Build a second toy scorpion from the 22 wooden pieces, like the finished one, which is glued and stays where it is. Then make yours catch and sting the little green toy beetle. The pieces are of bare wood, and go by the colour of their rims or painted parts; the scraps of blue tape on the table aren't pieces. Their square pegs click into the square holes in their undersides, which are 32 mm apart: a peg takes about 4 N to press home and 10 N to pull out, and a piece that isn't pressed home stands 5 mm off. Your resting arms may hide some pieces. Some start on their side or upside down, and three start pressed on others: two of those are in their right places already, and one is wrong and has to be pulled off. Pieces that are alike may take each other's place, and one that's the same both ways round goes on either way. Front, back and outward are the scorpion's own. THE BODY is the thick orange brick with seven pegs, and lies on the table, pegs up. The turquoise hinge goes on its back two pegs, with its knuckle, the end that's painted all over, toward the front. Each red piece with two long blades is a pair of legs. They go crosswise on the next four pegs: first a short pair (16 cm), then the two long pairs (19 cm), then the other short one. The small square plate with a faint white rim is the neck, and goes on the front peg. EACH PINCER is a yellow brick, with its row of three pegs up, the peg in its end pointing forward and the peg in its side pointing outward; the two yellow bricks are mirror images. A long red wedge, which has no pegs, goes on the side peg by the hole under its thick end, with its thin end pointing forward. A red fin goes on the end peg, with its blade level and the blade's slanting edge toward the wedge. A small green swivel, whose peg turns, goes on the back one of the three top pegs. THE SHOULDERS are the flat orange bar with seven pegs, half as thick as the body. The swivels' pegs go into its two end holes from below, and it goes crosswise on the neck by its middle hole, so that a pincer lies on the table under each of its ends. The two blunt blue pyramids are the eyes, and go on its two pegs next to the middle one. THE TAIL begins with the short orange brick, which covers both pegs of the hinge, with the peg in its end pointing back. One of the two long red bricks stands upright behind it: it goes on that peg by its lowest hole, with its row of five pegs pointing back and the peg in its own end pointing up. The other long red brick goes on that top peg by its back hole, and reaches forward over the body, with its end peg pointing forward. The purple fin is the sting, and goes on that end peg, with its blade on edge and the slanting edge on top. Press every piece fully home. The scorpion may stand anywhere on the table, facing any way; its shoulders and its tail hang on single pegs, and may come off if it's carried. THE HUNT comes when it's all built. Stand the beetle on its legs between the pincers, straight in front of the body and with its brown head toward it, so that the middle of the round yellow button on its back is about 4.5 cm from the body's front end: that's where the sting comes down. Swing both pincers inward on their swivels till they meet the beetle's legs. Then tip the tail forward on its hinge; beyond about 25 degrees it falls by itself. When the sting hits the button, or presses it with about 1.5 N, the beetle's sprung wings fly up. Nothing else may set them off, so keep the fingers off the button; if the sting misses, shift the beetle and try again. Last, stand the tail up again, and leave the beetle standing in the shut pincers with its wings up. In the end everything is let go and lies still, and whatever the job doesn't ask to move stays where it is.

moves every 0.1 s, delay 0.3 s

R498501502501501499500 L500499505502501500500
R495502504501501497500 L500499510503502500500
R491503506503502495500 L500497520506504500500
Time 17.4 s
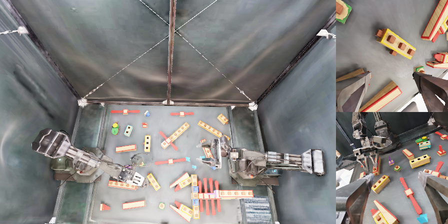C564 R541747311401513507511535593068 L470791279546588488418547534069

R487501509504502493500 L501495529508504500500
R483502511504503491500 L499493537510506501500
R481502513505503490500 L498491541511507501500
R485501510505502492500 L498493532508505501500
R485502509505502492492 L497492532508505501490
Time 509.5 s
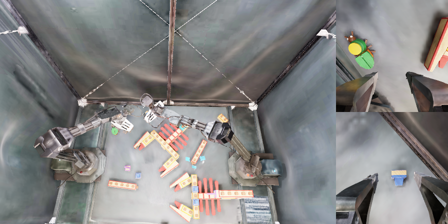C564 R470790389444572541561502579054 L436785354497600497413499548046

R501507504
R501506505
R501507504
R500508504
R501507504
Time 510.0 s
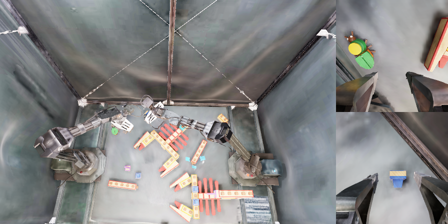C564 R470794390443571542560502580054 L436785354497600497413499548046

R501507505
R501503504
R501502505
R501500505
R500500504
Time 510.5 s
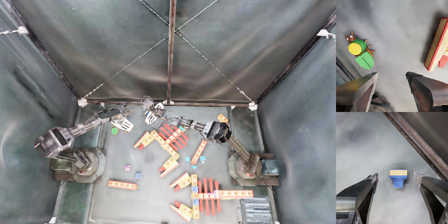C564 R469797390443571542560502580054 L436785354497600497413499548046

R501499505
R501499505
R501498505
R501499505
R500497504
R500499504
R500499504
R500499504
R501499505
R500499504
R501498505
R500497504
R500499504
R501499505
R501499504
R501499505
R501499505
R501498505
R501499505
R500497504
R500498504
R501502506
R502508507
R501514507
R501516508502501501500
R501516507
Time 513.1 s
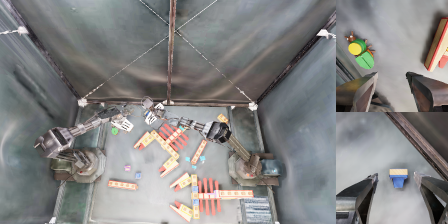C564 R469799390443571542560501580054 L436785354497600497413499548046

R501514506
R501510504
R501508504
R501503504500500501460
R501501504500500501460
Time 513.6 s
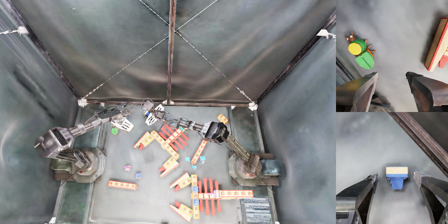C564 R470805391444571543561501579054 L436785354497600497413499548046

R500499504501500501460
R501499505501500501472
R501499504501500501472
R501499504501500501472
R501494504
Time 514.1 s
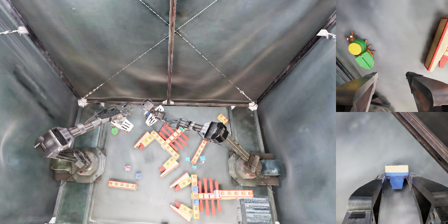C564 R470806391443571543561501579029 L436785354497600497413499548046

R501489503
R501478503
R501468504
R498453505502500500490
R494437507504500501490
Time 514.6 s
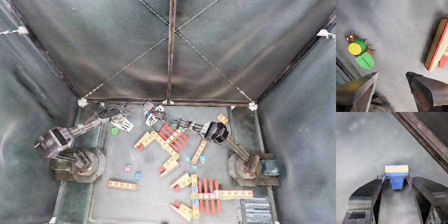C564 R470806391444571542561501579029 L436785354497600497413499548046

R493423504508497499490
R494416498510494498490
R497421491513490495490
R498430485514487493490
R499442482515485491490
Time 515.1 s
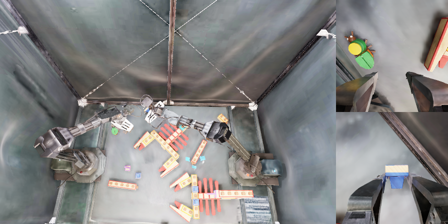C564 R471793392448574544560495580029 L436785354497600497413499548046

R501449481515485491490
R502457482514485491490
R504463483514485491490
R506471482514485490490
R505474481513484490490
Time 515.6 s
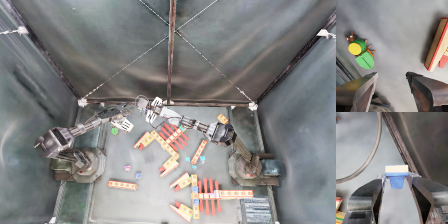C564 R472773385451574547540471587029 L436785354497600497413499548046

R506478482513484490490
R506479481513484490490
R506481481513484490490
R506482481513484490490
R505483481513484491490
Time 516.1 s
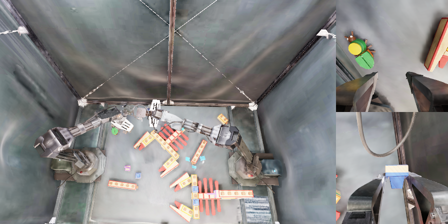C564 R474767378454574549511450586029 L436785354497600497413499548046

R506487480512484490490
R506489482512484490490
R506489481512483490490
R506489482512483491490
R506490481512483491490
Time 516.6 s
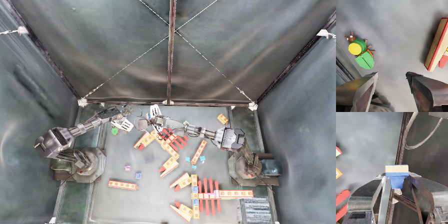C564 R477766370456574551480437575029 L436785354497600497413499548046

R507491481511483490490
R506491480511483490490
R507494481511483490490
R508495481511483490490
R508494481511483491490
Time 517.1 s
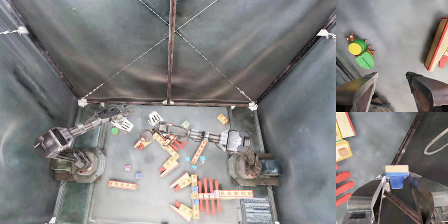C564 R481766362457574551451433555029 L436785354497600497413499548046

R508494482511483491490
R508496482511482491490
R508497482511482490490
R509497481511482490490
R510497482511483490490
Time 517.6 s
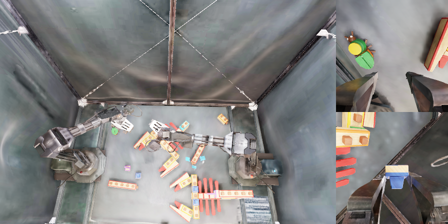C564 R485768354457574552428437529029 L436785354497600497413499548046

R510498482511483490490
R510499482511482490490
R511501482511482490490
R510499482511482491490
R511501482511482490490
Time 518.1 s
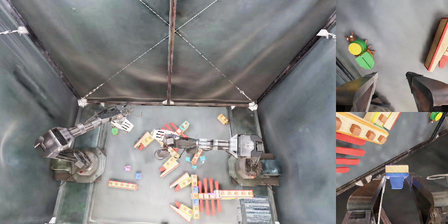C564 R490769347456573552414449499029 L436785354497600497413499548046

R512502483511482489490
R512503484511482490490
R512503484511483490490
R511502485510484491490
R511503486509484491490
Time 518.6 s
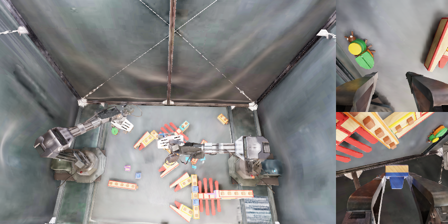C564 R496771339454572552411469466029 L436785354497600497413499548046

R510504488509485492490
R509506488508486492490
R508507488508488493490
R508508489507488494490
R507511490506489494490
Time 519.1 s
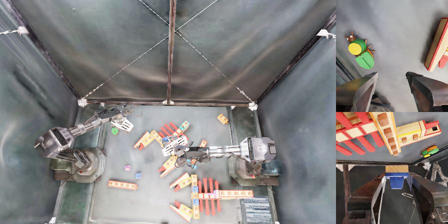C564 R501774334453572551418486444029 L436785354497600497413499548046

R507513492506490495490
R504515494504493496490
R502515496502496498490
R501515497501497498490
R501514498501498498490
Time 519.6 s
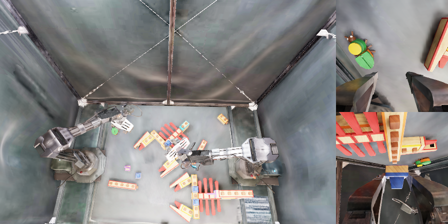C564 R504778331452571551425496434029 L436785354497600497413499548046

R501515498501498498490
R500515498
R501516498501499497490
R501515498501499497490
R501513499
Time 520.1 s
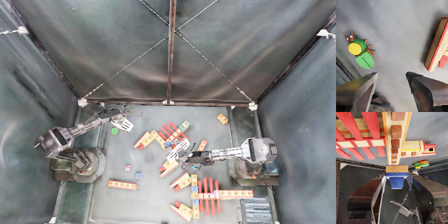C564 R504781331450571550427497432029 L436785354497600497413499548046

R501513499
R501511499
R502510498
R501508499
R501508498
